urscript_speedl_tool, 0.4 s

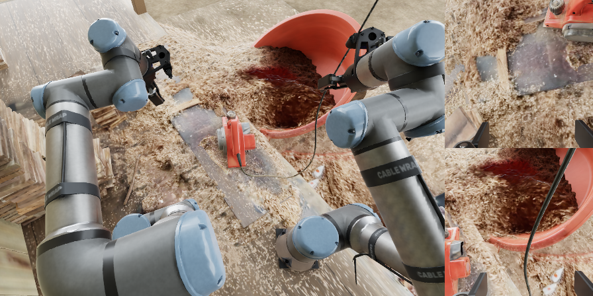R 346 509 522, 0 86 52, 100 0 -1, 88. L -213 598 600, 11 91 39, 37 32 -87, 88. Camera 926, 1 85 52, 100 -1 0

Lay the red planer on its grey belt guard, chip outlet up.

speedl(in_tool([0.000, 0.000, 0.000, 0.00, 0.00, 0.00]), a=5) # right
rq_move(0) # right
speedl(in_tool([0.174, 0.044, 0.130, -0.09, 0.08, 1.44]), a=5) # left
rq_move(0) # left
